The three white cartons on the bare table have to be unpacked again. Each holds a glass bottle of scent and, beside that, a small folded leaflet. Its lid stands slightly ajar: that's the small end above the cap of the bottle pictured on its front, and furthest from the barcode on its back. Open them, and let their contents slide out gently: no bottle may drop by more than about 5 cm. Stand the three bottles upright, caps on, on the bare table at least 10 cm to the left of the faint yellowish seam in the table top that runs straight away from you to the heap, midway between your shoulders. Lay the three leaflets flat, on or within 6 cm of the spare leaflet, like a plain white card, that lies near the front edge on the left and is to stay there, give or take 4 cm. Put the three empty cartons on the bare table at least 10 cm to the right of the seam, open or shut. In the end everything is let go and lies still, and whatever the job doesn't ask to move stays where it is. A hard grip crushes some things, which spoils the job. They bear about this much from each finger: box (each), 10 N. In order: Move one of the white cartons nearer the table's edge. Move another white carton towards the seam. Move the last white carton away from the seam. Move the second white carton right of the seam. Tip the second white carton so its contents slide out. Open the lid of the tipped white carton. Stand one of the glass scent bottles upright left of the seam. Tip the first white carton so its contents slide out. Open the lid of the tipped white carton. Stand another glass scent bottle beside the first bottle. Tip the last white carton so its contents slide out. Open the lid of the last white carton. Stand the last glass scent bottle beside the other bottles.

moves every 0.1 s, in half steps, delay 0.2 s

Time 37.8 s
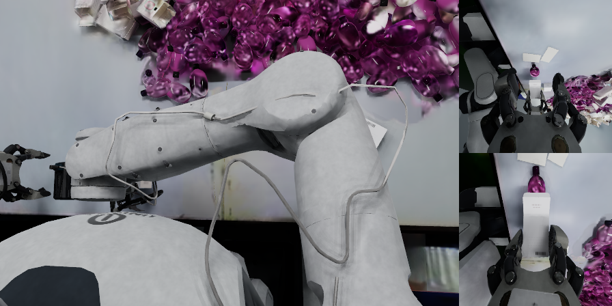C576 R408697264472596497497502600051e501619279 L364691266529596501501499600067e319578212

R550482508494480508500e568496501 L539510493
R538486505495484507500e554502496 L532508496
R522492501498494503500 L521506495
R517494500498494503500 L516506494
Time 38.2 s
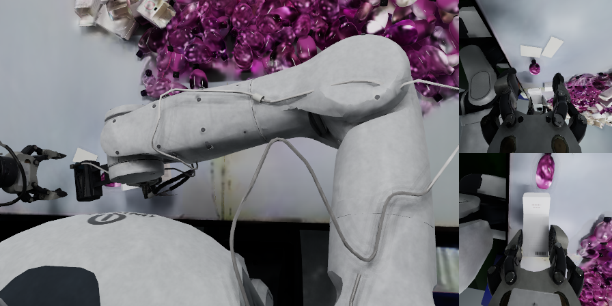C576 R418694265468594489481505598051e515617281 L370693266529596501501499600067e319581215

R517492500497490505500 L516506494
R519492504498492503500 L519504494
R516492502498494503500 L516504494
R512494501 L515504496
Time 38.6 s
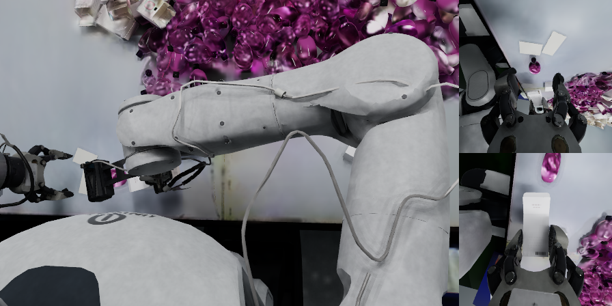C576 R423692266466593484474507596051e521616280 L374694266529596501501499600067e318582217

R510496502499496502500 L513504495
R510494500498494503500 L512504496
R510494500 L512504496
R509496501499496502500 L511502495
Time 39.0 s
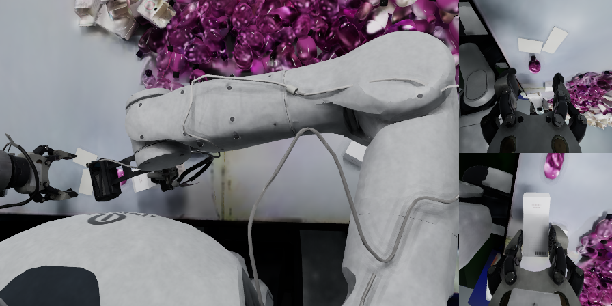C576 R426691266466592482470507595051e524615280 L376694266529596501501499600067e318583218

R503498500 L509502494
L506502495
L503502495
L503502495
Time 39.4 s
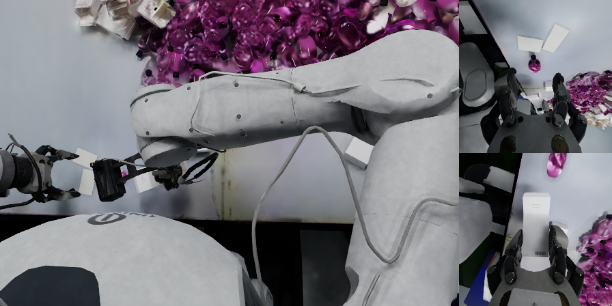C576 R427691266465592480467508594051e526615280 L377694266529596501501499600067e318584218

L503502495
L504500498
hold
hold
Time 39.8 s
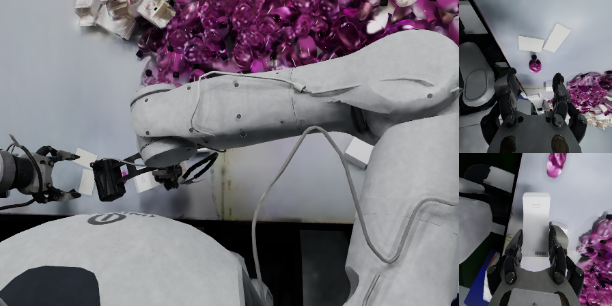C576 R427691266465592480468508594051e526615280 L377695265529596500501499600067e318584219

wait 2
R528502502497486505500 L521516498500502500494
R553504505493470510500 L543532498500504500494
R568510514493468507500 L552542495498504499494
R568508514493468507500 L549544496
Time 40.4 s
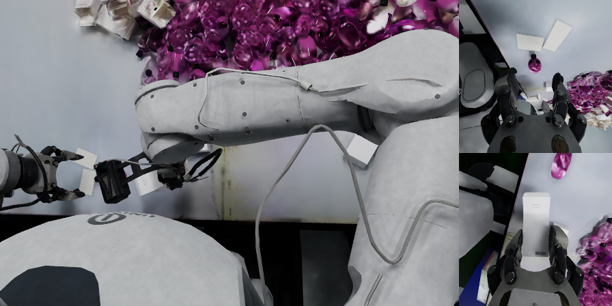C576 R430690266464590475459509591051e529614280 L380697266529596500502499600064e319586221

R568508514493466507500 L538550495499502502500
R567510513491466509500 L531556495
R564510513491468509500 L514548498500502500494
R564508513491468509500 L502536497500500500494
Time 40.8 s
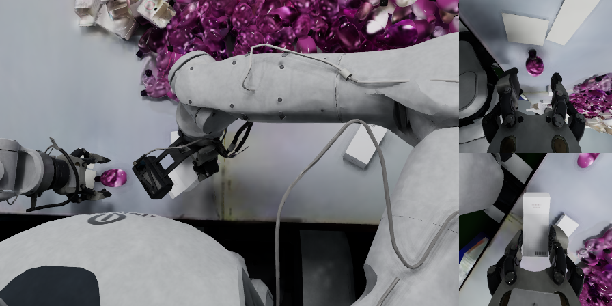C576 R442691267466586462439510578051e538612277 L389705265529596500503499600061e320594229

R567508513493468507500 L496520499499500502488
R582510516495460507500e465392532 L500508497498500499488
R591512520494458505500e475430519 L498502499500500500488
R593510517491456506500e479456512 L497500500500500500488
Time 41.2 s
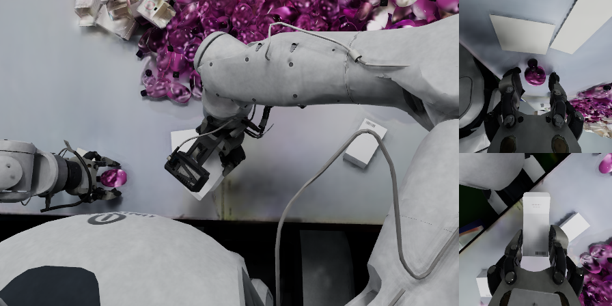C576 R454693268470580449420508560051e538602280 L391712265529596499504499600049e322599233

R589510516490458508500 L497500500500500500488
R583510514493460507500 L497500500500500500488
R572514512493464507500e462474512 L497488500500500500488
R565516509493466507500e456484513 L497476500500500500494
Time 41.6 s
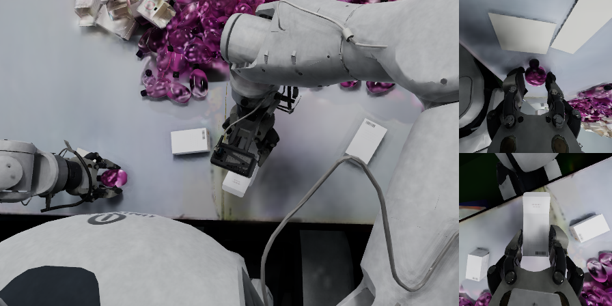C576 R471694271481575437406505533051e534594282 L391712265529596499504500600038e322599233

R565530512496474502500 L497454508509508511494
R559540510497484500500 L494438515518516523494
R547552503497490500500 L491452530521520522504
R538558502497492500500 L479476544521520522500
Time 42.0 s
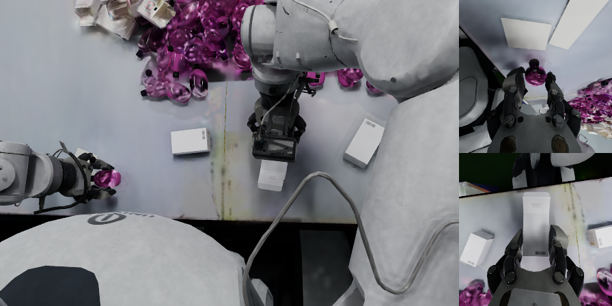C576 R483698273492572431401500512051e528593284 L389706265523597501508497600038e321597232

R520546499 L469490551522518525500
R507532497 L473490552521518522500
R500516497500500500516 L472490551520520524500
R501506498500498500516 L470492550520520524500
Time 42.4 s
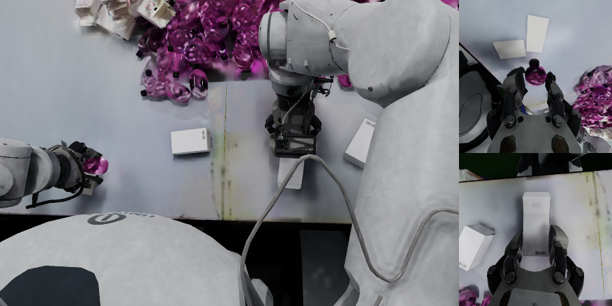C576 R489707274494571430400500508051e526599284 L383702273506599514523485596038e321596232

R501502498500498500511 L473494549520518524500e504520505
L468496546519518525500e505520503
R501474498 L471496545518518523500
R501448498 L469496547520518524500
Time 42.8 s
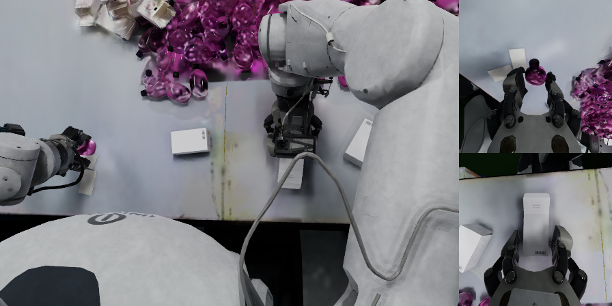C576 R489709274495571430400500508066e526600284 L377700282492596527538477590038e322598234

R508442503502504501500 L468496546519518525500
R514448505502506501500 L468498541517518524500
R524462507500508500500 L467496543519518525500
R530472506500512500500 L466496545519518525500
